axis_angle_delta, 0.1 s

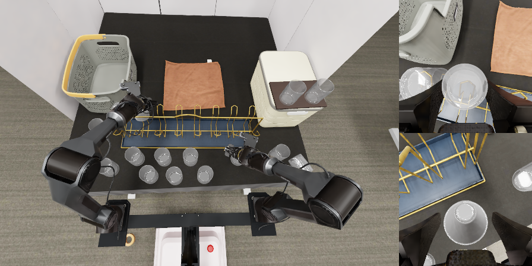R 221 -237 75, 30 -16 -94, -45 -90 1, 97. L 444 216 158, 52 16 -84, 17 -98 -8, 65. Camera 0 0 850, 40 -6 -92, -5 -100 4

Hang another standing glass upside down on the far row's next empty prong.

right position: 0.2 0.1 -0.8; rotation: 0.72 -0.67 -0.17 0.8; gripper: 5.7
left position: -0.3 -0.3 -0.5; rotation: -0.55 -0.72 0.42 1.1; gripper: 7.8
